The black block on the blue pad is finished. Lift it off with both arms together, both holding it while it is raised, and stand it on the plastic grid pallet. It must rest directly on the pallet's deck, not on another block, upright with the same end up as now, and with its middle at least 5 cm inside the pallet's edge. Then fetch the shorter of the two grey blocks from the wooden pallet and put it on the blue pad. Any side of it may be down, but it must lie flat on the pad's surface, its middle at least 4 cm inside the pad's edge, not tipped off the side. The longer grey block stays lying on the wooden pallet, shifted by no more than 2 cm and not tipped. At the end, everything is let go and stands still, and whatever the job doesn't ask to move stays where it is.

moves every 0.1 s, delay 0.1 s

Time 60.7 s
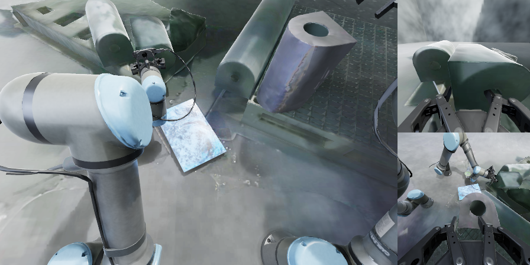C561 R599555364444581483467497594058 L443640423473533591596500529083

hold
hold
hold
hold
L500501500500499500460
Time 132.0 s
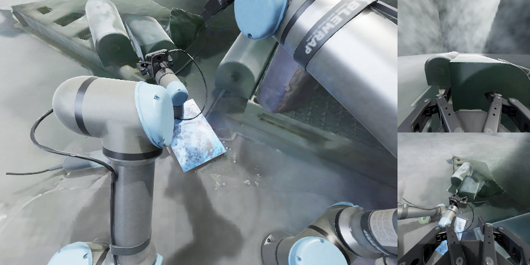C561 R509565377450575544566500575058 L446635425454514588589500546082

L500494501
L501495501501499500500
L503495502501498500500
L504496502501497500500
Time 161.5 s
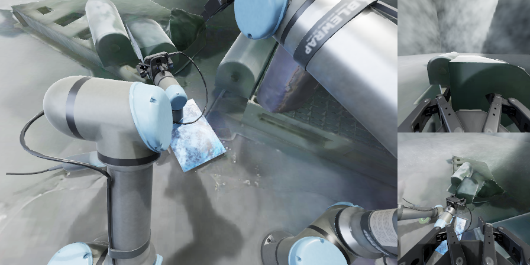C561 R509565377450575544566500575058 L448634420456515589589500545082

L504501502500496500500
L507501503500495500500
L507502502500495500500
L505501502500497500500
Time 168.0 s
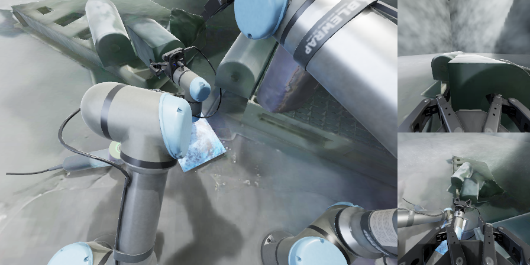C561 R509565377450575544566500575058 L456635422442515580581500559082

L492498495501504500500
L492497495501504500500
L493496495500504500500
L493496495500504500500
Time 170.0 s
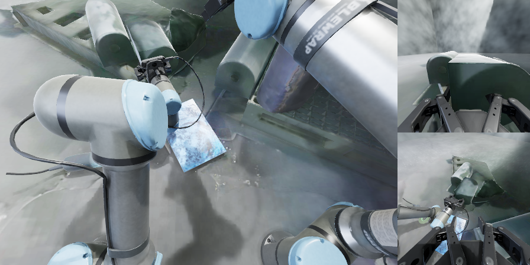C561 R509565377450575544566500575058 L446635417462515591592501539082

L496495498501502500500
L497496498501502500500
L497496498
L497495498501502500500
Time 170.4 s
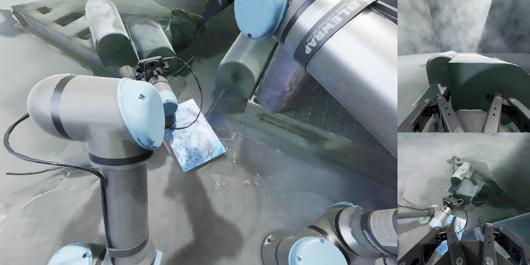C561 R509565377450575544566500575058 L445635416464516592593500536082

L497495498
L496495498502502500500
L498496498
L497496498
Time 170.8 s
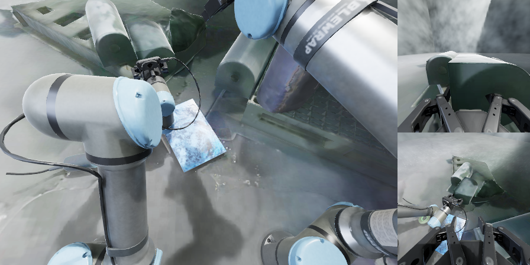C561 R509565377450575544566500575058 L444635416466515593594500534082

L498496498501501500500
L498496498501502500500
L497496498
L498495499
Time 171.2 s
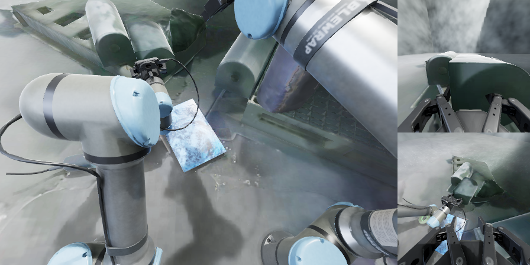C561 R509565377450575544566500575058 L443635416468515593595500533082

L498495499501501500500
L498495498501502500500
L498496498
L499496499
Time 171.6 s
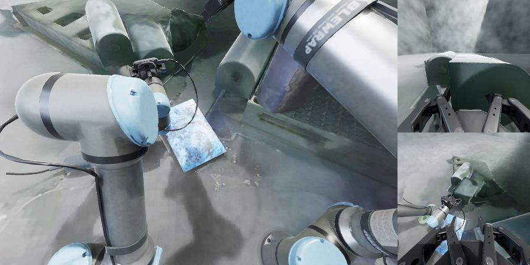C561 R509565377450575544566500575058 L443635415469515594595500531082

L500495500
L500495500
L500495500
L500495500
L500495499
L500495500
L500495500
L499495500
L499496500
L499495501
L499494501
L498494502
L498494502
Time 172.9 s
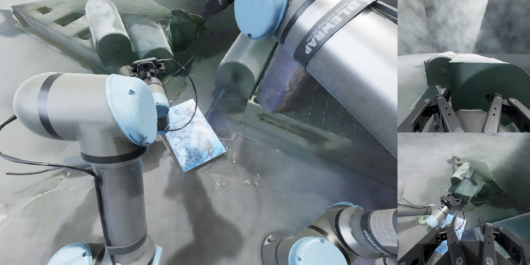C561 R509565377450575544566500575058 L443635416469515594595500531082

L498493503500500500500
L498493502
L498494502
L498495501
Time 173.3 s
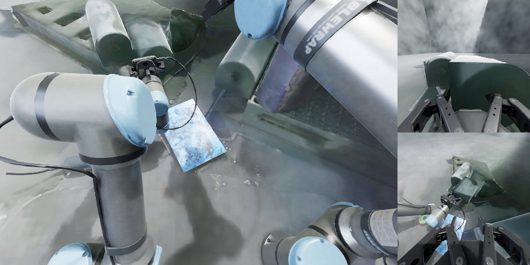C561 R509565377450575544566500575058 L442633416470515594595500531082

L499496501
L500496501500498500500
L502497501
L504498501500496500500
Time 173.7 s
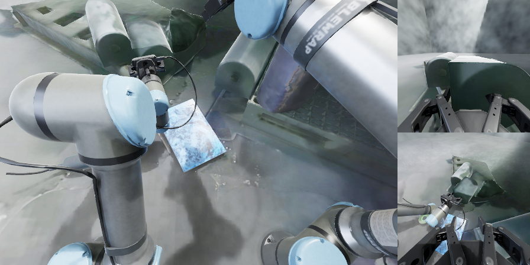C561 R509565377450575544566500575058 L443633417468515594595500532082

L507498501500496500500
L509499502500495500500
L510499502500495500500
L510500502501494500500
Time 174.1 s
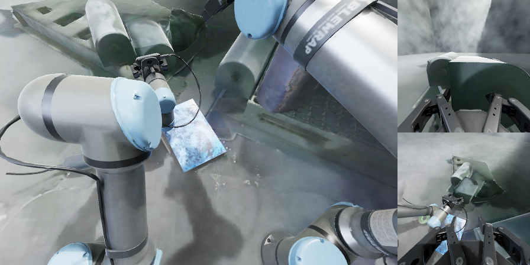C561 R509565377450575544566500575058 L445632417463516592593500538082

L510500502501494500500
L510500502501494500500
L510500503500494500500
L510500503500494500500
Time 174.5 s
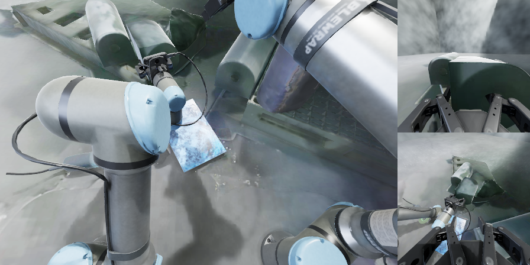C561 R509565377450575544566500575058 L448632418456515589590500545082

L510500503500494500500
L509500503500494500500
L509500503500494500500
L508500503500494500500
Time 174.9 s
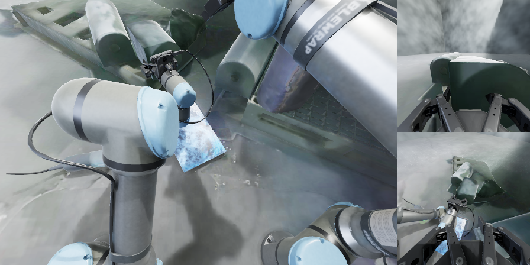C561 R509565377450575544566500575058 L452632418449515585586500551082

L506500502500496500500
L505500503500496500500
L505500502500497500500
L506500503500496500500
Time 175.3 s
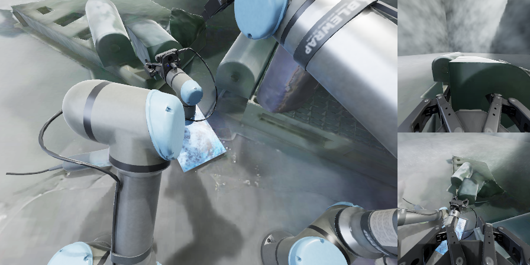C561 R509565377450575544566500575058 L454632419445515582583500556082

L505501502500496500500
L505500503500496500500
L504501502500497500500
L504501502500497500500
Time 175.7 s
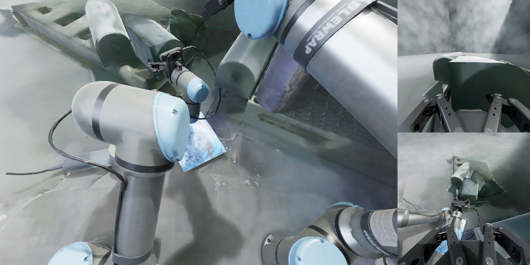C561 R509565377450575544566500575058 L456632420441515580581500559082

L503501501
L502500501
L502500501500499500500
L502500502500498500500
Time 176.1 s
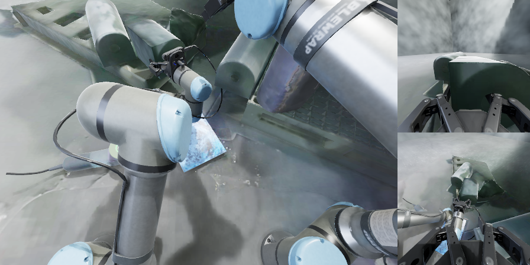C561 R509565377450575544566500575058 L457633420440515579579500561082

L503500502
L502500501500498500500
L502500501
hold
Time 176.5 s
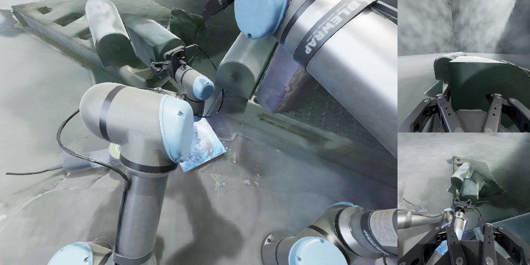C561 R509565377450575544566500575058 L458632421438515577578500562082

L502500501500498500500
L502500501
L502500501
L502500501500498500500
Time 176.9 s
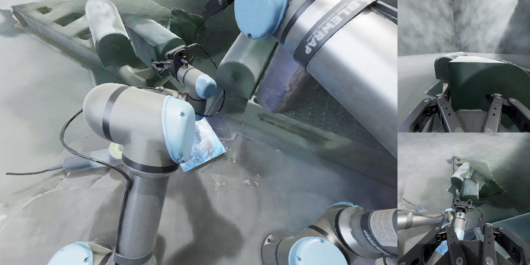C561 R509565377450575544566500575058 L458632421437515576577500564082

L502500501
L502500501
L502501501500499500500
L501500501
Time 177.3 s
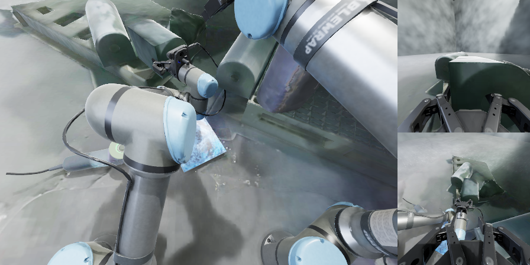C561 R509565377450575544566500575058 L459632421436515575576500565082

L501500501
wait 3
L499500500
L498500499500501500500
L496500498500503500500
L495500496500504500500
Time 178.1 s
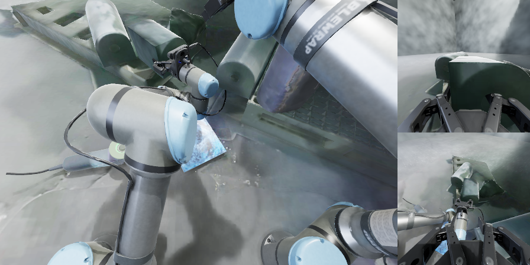C561 R509565377450575544566500575058 L459633421436515576577500564082

L493498495500504500500
L493497495500504500500
L492496495501504500500
L492496495501504500500
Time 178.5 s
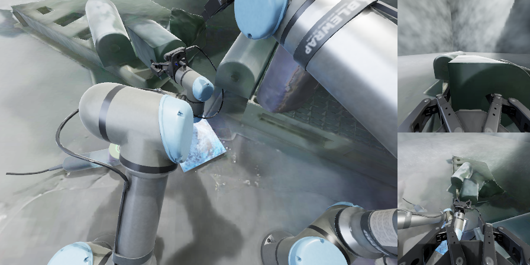C561 R509565377450575544566500575058 L457633420441516579580501560082

L493497495501504500500
L493497495501505500500
L493496495501505500500
L493496494501505500500
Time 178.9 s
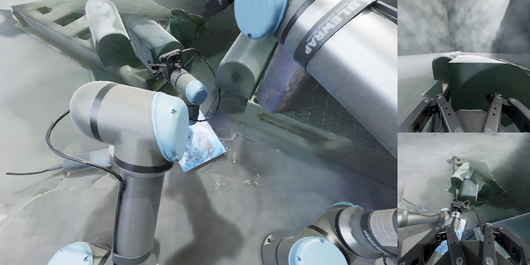C561 R509565377450575544566500575058 L455634418446515582584500555082

L493495495500504500500
L493496495501504500500
L493495495501505499500
L493496495501505499500
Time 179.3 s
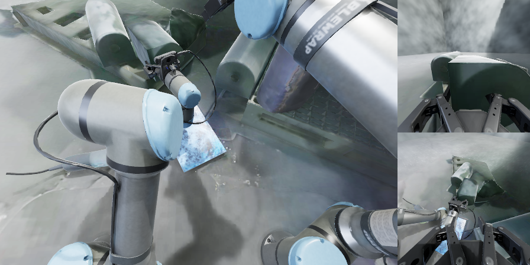C561 R509565377450575544566500575058 L453634417450516585586501550082

L495495497501503500500
L496495497501502500500
L496496497501503500500
L500500500500500500500
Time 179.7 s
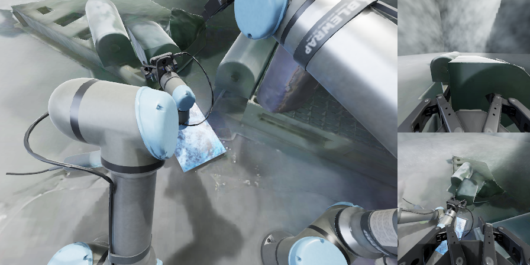C561 R509565377450575544566500575058 L452634416453516587588500547082

L500500500
L503504502
L501506498
L501506497
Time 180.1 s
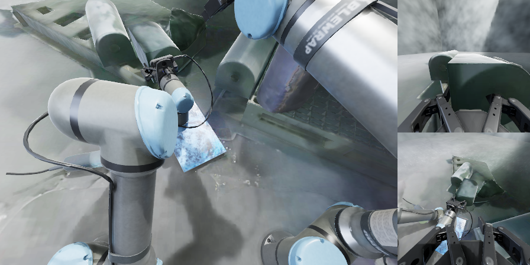C561 R509565377450575544566500575058 L452634416453515587588500548082

L501511495
L501510495
L502511496
L502514495
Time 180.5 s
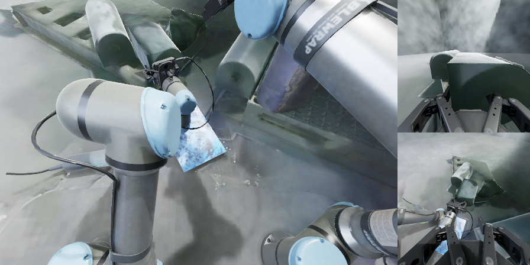C561 R509565377450575544566500575058 L453637415453515587588500548082

L506512499
L505510500
L504506501
L500506500
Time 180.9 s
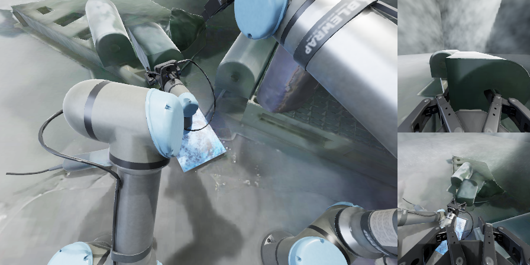C561 R509565377450575544566500575058 L454639414453515587588499548082

L500506500
L503506495
L507505489
L507505489
L507502488
L507503488
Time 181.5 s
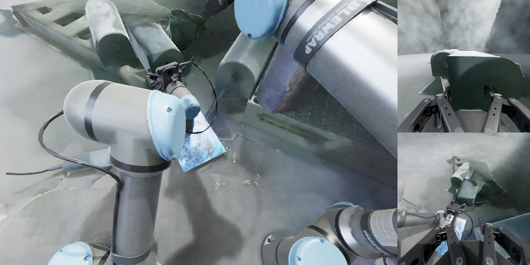C561 R509565377450575544566500575058 L456639411453515587588500548082

L509502485
L509502485
L508502485
L513489479497503499500
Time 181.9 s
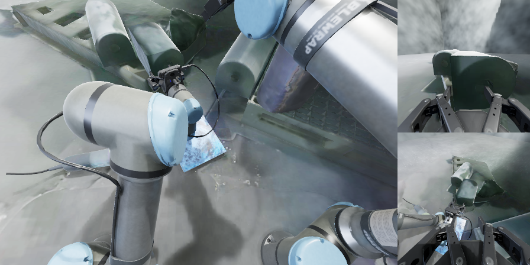C561 R509565377450575544566500575058 L459639406453515587588500548082

L517476473496505499500
L517457474493509498500
L512451479492511497500
L502452484491515498500
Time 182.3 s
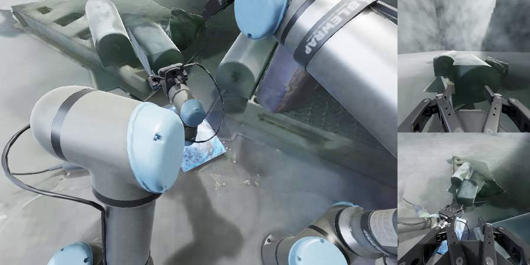C561 R509565377450575544566500575058 L464625397461521590592500540082

L496461484491517499500
L488476486491519501500
L485484486492520500500
L484494489493517500500
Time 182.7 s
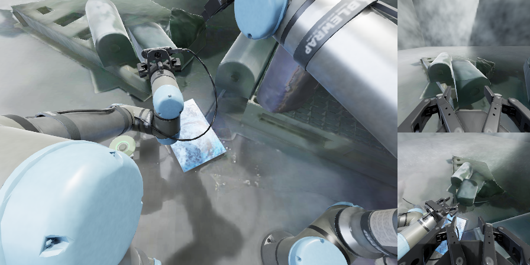C561 R509565377450575544566500575058 L461613393482530594598503518082

L487496490494515500500
L488498492494513501500
L491500494496509501500
L492500494496509501500
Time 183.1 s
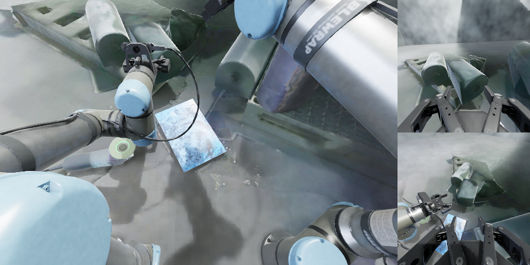C561 R509565377450575544566500575058 L457610390498535594600504501082

L492500493495510500500
L487498491494513500500
L492500494496508500500
L492501494496508500500
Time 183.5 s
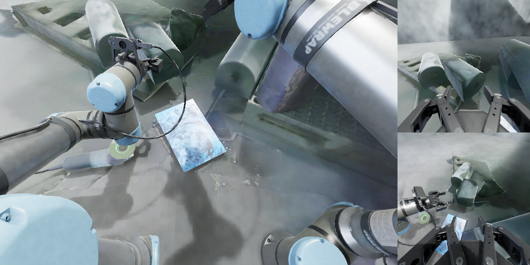C561 R509565377450575544566500575058 L453608388509539591599504488082

L492501493495510500500
L488498491494514500500
L492500494496509500500
L492500494496509500500
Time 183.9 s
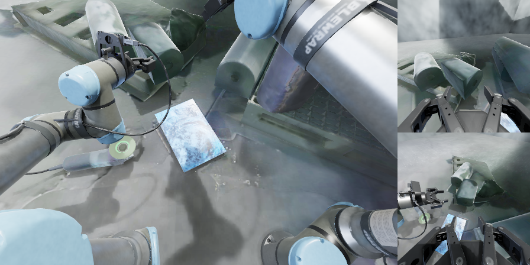C561 R509565377450575544566500575058 L450606385521544588597503475082

L491499494496510500500
L487496491494513501500
L492498494496508500500
L492498494496508500500
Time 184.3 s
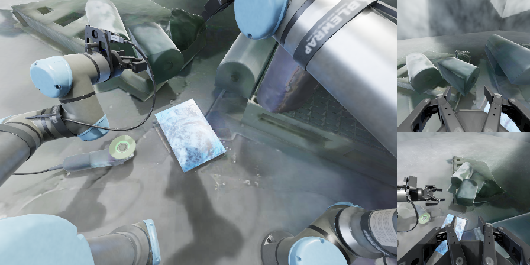C561 R509565377450575544566500575058 L447604383531548582593503463082

L492499494496510499500
L488497491495514500500
L489496490495515500500
L489496489496515500500
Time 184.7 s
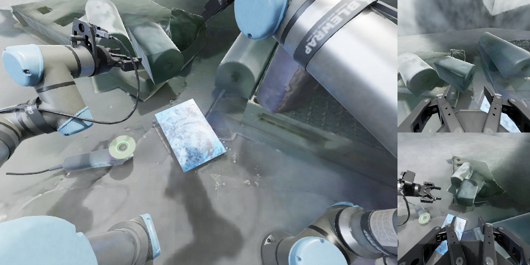C561 R509565377450575544566500575058 L444602381542551575587501450082

L491497490497513499500
L492498489499513497500
L493498487501515496500
L493499489502513496500
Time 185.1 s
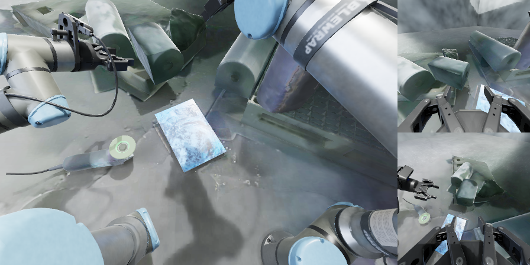C561 R509565377450575544566500575058 L441601377556552565577498436082

L494499488502514496500
L495500487502514495500
L495499488502513496500
L495500489502512495500
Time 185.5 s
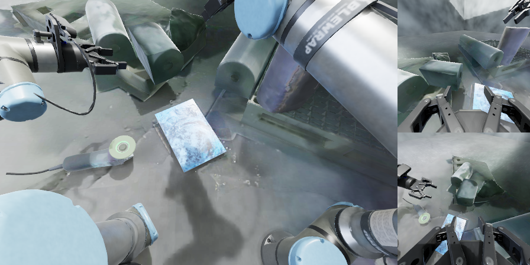C561 R509565377450575544566500575058 L439599373569546556564497423082

L495500489502512496500
L495500488502513495500
L496500489502512496500
L496500490502511496500
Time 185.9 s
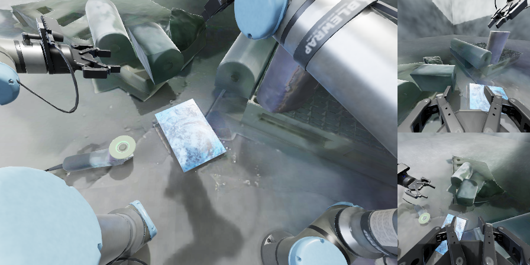C561 R509565377450575544566500575058 L437598369578542546552496415082

L495500491502510496500
L496501492501509496500
L496501492501508497500
L497501493501508497500
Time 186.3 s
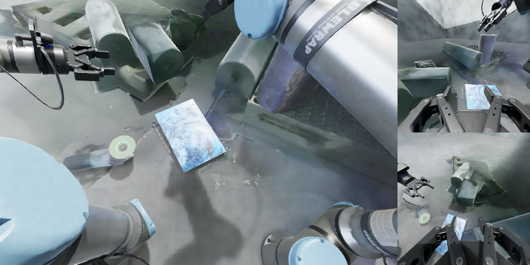C561 R509565377450575544566500575058 L436598366585537537541497409082

L497501493501507498500
L497501494500506498500
L498502494500505498500
L498501495500505497500
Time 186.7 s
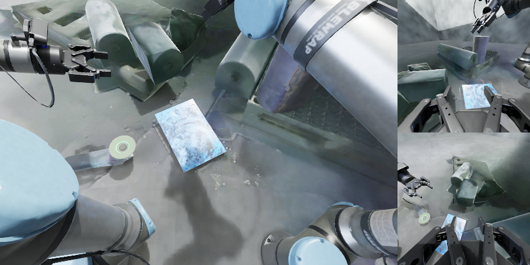C561 R509565377450575544566500575058 L435597364588535531534498406082

L498502496500504498500
L498501497500504498500
L498502497500503498500
L498501497500504498500
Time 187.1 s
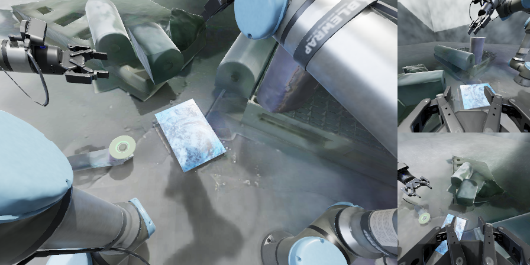C561 R509565377450575544566500575058 L434597362590533526529498404082

L499502496500503499500
L499502497500503499500
L499502497500503498500
L499501497500503498500
